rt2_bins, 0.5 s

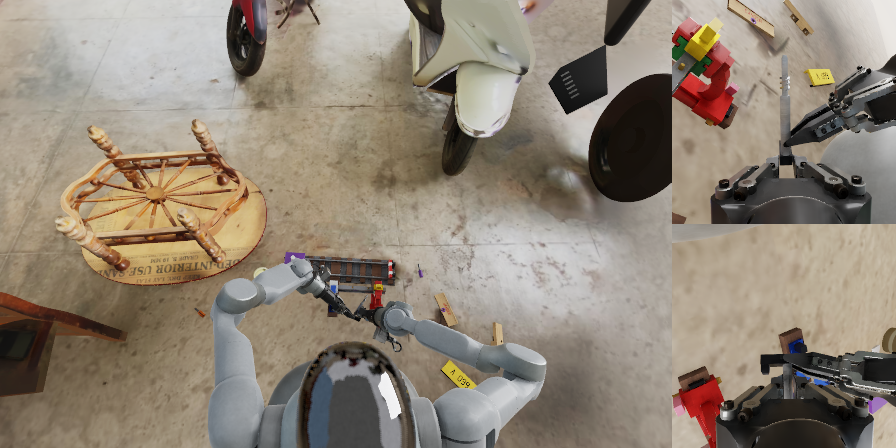R 374 -51 170, 28 41 -87, 26 84 48, 10. L 364 -34 153, -42 -67 -61, -71 -18 68, 14. Camera 46 17 1541, 47 1 -88, 0 -100 -1

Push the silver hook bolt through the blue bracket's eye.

0 128 128 129 129 128 128 202 129 128 128 128 128 129 255
